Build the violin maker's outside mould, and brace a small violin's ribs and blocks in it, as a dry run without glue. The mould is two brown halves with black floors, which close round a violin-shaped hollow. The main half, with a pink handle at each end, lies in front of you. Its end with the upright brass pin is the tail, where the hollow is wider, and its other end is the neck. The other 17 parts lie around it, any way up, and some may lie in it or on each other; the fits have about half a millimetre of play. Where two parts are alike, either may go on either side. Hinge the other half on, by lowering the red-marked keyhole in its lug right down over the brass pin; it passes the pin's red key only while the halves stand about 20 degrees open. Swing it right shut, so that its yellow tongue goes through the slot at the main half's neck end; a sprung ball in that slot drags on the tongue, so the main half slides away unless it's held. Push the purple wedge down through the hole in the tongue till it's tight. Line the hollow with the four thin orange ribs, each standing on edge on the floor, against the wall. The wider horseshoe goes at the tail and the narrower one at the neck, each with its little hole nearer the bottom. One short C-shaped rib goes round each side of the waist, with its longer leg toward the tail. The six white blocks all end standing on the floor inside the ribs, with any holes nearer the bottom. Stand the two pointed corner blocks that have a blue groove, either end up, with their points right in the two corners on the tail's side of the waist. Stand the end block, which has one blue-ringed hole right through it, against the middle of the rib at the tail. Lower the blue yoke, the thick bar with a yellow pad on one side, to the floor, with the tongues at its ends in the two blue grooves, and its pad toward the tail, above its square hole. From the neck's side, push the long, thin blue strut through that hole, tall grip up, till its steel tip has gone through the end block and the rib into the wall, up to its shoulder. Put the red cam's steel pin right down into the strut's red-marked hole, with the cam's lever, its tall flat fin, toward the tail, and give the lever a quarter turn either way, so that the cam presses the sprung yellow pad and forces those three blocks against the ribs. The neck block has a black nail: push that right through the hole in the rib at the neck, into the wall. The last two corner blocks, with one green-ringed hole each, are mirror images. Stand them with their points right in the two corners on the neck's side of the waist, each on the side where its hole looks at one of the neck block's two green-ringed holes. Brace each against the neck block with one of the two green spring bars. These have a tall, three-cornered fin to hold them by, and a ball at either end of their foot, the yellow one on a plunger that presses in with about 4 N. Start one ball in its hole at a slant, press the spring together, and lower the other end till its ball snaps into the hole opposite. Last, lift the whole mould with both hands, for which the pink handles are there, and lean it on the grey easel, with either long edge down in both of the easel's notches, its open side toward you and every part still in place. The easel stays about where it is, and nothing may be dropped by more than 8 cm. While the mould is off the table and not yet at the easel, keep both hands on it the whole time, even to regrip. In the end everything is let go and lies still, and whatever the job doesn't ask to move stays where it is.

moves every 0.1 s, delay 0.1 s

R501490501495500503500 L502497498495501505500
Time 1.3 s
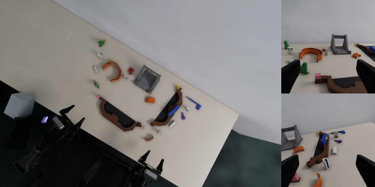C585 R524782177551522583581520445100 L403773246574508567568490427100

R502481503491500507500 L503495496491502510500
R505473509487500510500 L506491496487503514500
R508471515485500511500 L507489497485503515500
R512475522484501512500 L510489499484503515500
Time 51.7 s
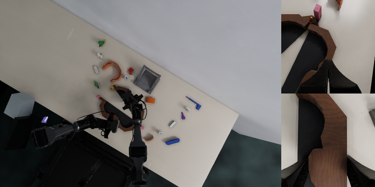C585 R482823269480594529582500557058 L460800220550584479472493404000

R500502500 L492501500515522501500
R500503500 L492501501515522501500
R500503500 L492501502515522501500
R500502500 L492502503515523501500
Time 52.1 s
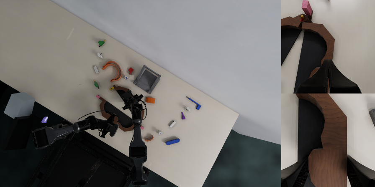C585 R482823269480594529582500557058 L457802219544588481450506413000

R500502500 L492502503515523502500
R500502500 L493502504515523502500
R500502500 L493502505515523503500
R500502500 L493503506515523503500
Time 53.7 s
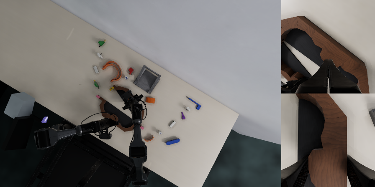C585 R482823269480594529582500557058 L449808228523597507403523504000

R500502500 L496511512514522506500
R500503500 L497509509510516505500
R500502500 L497509506507511503500
R500502500 L498509504505507502500
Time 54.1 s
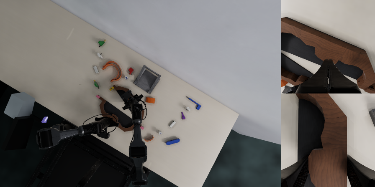C585 R482823269480594529582500557058 L447811231520597514405515526000

R500502500 L498510503504506501500
R500502500 L498511503504506501500
R500503500 L498511503503506501500
R500503500 L498511503503506502500
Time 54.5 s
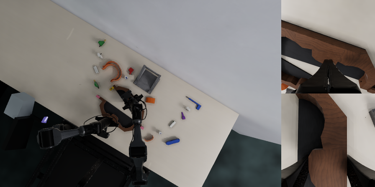C585 R482823269480594529582500557058 L447814231519597516406514531000

R500502500 L499508502503504501500
R500502500 L499505502502503501500
R500502500 L499502502
R500502500 L499502502
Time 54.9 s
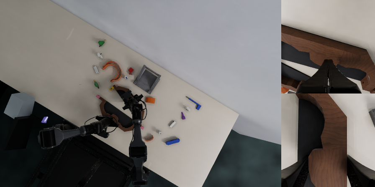C585 R482823269480594529582500557058 L447816232519597517407512535000

R500503500 L499502502
R500502500 L499502502
R500502500 L499501502
R500502500 L499501502
R500502500 L499501501
R500502500 L499501501
R500502500 L499501502
R500502500 L499501502
R500502500 L499501502
R500502500 L499501501
R500502500
R500502500
R500502500
R499502500
R500502500
R500502500
R500502500 L500503500
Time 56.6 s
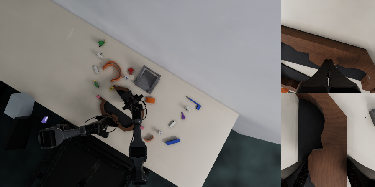C585 R482823269480594529582500557058 L447816232519597517407512536000

R500502500 L500508500
R500502500 L500512500
R500502500 L500513499
R500502500 L501511499
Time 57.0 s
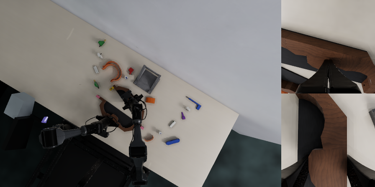C585 R482823269480594529582500557058 L446819232519597518408511537000

R500502500 L501508499
R500502500 L501511499
R500502500 L500514499
R500502500 L499516498
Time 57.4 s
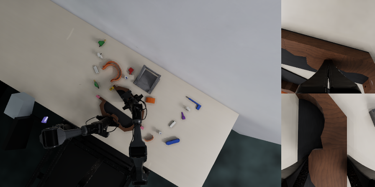C585 R482823269480594529582500557058 L447819232520596518408512537000

L499516498
L498516498
L497516498
L497517497498499502500
